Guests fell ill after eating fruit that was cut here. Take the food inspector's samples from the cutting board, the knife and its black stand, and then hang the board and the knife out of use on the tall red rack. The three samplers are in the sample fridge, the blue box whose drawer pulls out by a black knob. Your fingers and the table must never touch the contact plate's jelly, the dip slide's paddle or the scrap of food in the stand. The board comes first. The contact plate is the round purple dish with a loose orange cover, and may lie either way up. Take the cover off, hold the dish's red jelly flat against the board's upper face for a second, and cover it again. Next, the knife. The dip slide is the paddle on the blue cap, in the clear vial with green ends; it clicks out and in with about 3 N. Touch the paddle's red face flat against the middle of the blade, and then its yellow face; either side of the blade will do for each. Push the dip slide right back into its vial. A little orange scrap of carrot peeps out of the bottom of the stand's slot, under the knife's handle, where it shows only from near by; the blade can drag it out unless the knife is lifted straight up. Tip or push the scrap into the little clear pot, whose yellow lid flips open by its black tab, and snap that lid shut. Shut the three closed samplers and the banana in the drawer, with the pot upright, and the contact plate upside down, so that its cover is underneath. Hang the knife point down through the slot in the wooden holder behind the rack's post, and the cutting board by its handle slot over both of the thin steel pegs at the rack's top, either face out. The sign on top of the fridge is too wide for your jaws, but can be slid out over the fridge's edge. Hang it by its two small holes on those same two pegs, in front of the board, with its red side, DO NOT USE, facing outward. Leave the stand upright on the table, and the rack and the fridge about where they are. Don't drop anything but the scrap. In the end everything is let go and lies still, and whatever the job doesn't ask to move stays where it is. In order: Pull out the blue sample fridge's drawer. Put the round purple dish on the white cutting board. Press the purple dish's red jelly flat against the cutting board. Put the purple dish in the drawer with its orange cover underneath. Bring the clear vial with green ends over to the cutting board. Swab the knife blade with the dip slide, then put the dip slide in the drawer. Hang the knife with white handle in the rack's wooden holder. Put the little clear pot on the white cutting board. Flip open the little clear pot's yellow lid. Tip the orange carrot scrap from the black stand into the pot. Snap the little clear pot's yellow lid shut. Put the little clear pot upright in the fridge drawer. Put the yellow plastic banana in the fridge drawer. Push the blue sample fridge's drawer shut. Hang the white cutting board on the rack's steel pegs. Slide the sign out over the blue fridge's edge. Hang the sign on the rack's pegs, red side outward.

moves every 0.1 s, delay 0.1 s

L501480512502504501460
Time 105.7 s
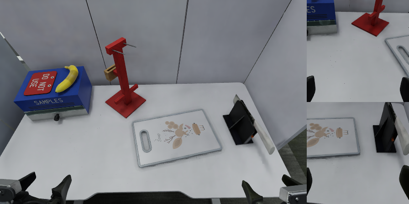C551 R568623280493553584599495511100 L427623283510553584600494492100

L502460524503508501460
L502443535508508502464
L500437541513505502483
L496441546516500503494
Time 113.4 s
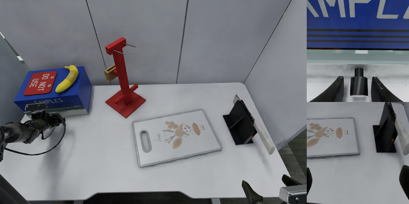C551 R568623280493553584599495511100 L379669362489567573599501513027

L500501498499500500488
L500501498499500500488
L499501499500500500489
L499501498500500500494
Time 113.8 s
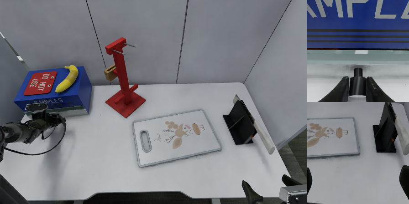C551 R568623280493553584599495511100 L379669362490567573599501513020

L499501499499500500494
L500501499499500500494
L500501499500500500504
hold
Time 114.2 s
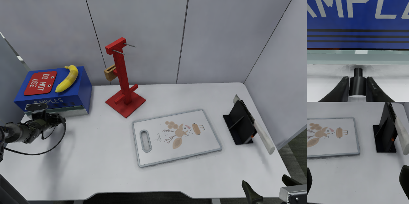C551 R568623280493553584599495511100 L379669362490567573599501513020

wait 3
L502501489
L504502478
L505502465
L506502459
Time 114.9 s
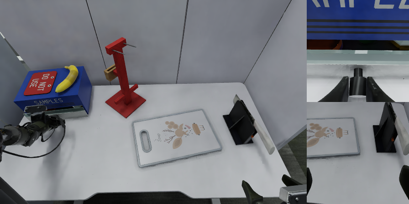C551 R568623280493553584599495511100 L380669357490567574599501513020

L506502463
L506502462
L506503459499500500500
L506503462
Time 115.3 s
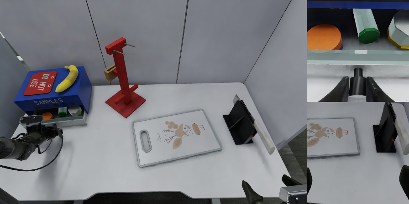C551 R568623280493553584599495511100 L381669346490567574599500513020

L506502461
L506503460
L506503462
L505503467
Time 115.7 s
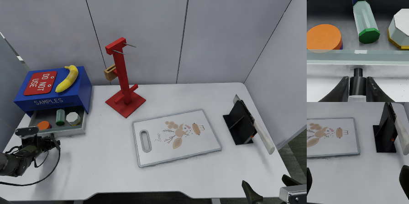C551 R568623280493553584599495511100 L383669332490566574599500513020

L505503472
L504503475
L504503479
L503502482
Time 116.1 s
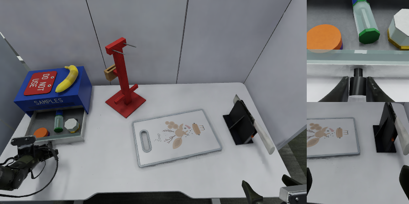C551 R568623280493553584599495511100 L384669325490566574599500513020

L502502487
L502502489498500500500
L502502490
L502502489
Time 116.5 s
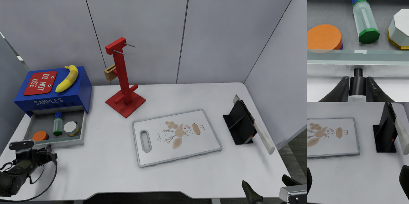C551 R568623280493553584599495511100 L384669322490566574599500513020

L502502488
L502502488
L501502491
L501502494
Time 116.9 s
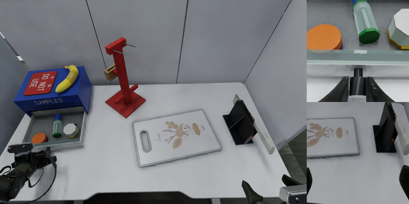C551 R568623280493553584599495511100 L385669319490566574599501513020

L501502496498500499525
L501502497498500499525
L500501498498500500516
hold
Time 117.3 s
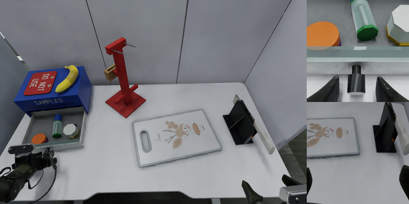C551 R568623280493553584599495511100 L385670318491568573599501512044

hold
hold
hold
hold
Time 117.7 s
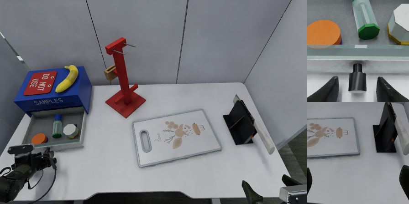C551 R568623280493553584599495511100 L385670318490568572599501513044

hold
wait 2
L500479493501500502500
L500459486501500505500
L498455489501500511500
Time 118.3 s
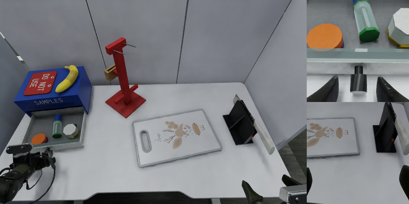C551 R568623280493553584599495511100 L385666317489567573599502513044

L496462496500499517500
L490464505500497521500
L488462510501496523500
L483458515498493521523
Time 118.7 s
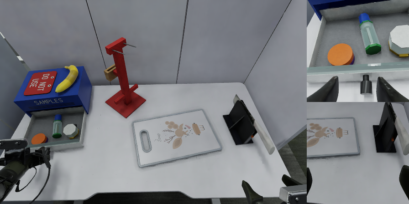C551 R568623280493553584599495511100 L383651317474562574596524514044

L480455518495490519523
L478465518490486510513
L479477516486484502500
L483494512483484493500
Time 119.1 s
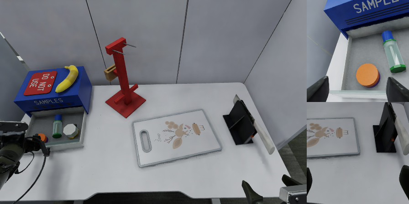C551 R568623280493553584599495511100 L377639323456560567589541521067

L489508511480487487500
L494517510480489484500
L495519509481490484500
L495522508482491483500
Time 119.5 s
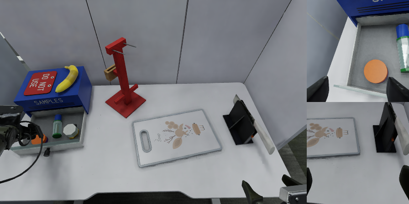C551 R568623280493553584599495511100 L372639327455576547589536528067

L496523508483492482500
L497525508484493481500
L496527506485493481500
L496527506486494481500
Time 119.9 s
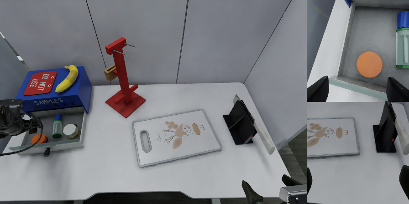C551 R568623280493553584599495511100 L370647330468591526592523531067

L497525505488495482500
L499521504491496484500
L500518503493497487500
L500515502495498490500
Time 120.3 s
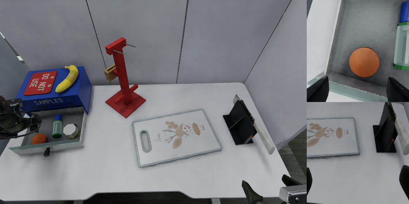C551 R568623280493553584599495511100 L369653332482597514593512535067

L500513502496499491500
L500512502496499492500
L500512502496499492500
L500512502496499492500
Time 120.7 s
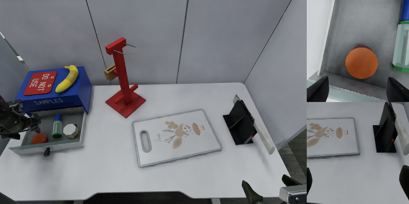C551 R568623280493553584599495511100 L369656332491599509593505537067

L500510501497499493500
L501507501498500495500
L501504500499500497500
L501503500
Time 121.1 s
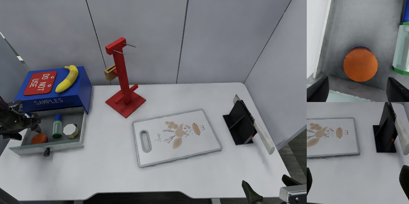C551 R568623280493553584599495511100 L368658333495600507592502538067

L501503500
L501503500
L501503500
hold
hold
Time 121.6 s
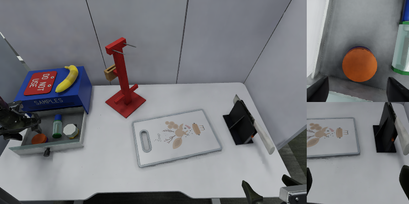C551 R568623280493553584599495511100 L369659333496600507593501538067

hold
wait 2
L500512501
L500522502
L500524502
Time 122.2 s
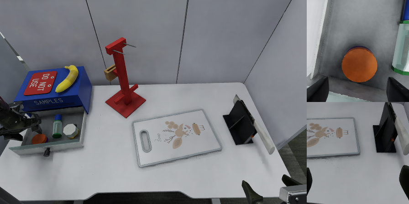C551 R568623280493553584599495511100 L369660333497600506593501538067

L500524503
L501521503
L501519503
L501516502
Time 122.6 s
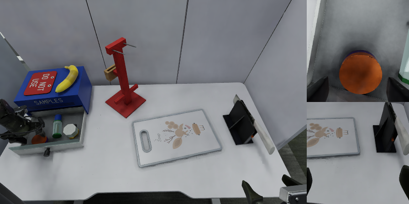C551 R568623280493553584599495511100 L368667333497600506592500538067

L501514502
L502510502
L502509502
L502509502
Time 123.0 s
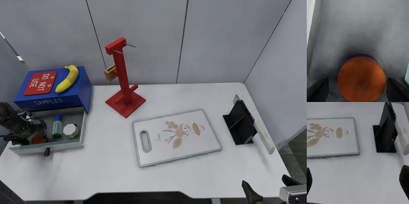C551 R568623280493553584599495511100 L368671333497600506592500539067

L502511502
L503511502
L503508501
L503505501
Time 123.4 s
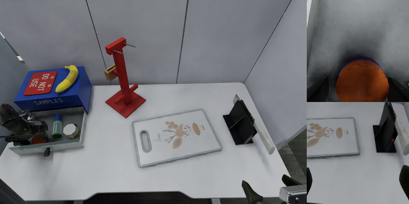C551 R568623280493553584599495511100 L368674333497600506592500539067

L503502501501501500460
L503502501501501500460
L503502501501501501460
L503502501500501501460
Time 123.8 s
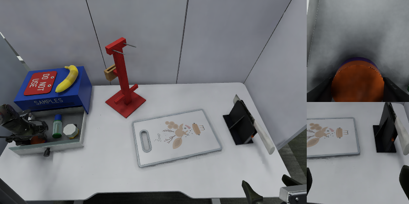C551 R568623280493553584599495511100 L368674333497600506592500539056

L502502501500501500460
L502502501
L502502501
L502502500
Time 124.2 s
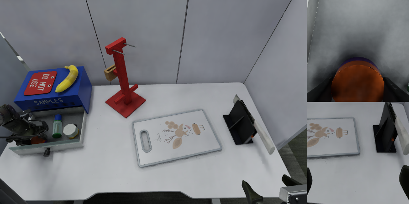C551 R568623280493553584599495511100 L368674334496600507593501538056

L501502500
L501502500
L501502499
L501502499
L501501499
L501501499
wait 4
R495499505494499502470 L501486498
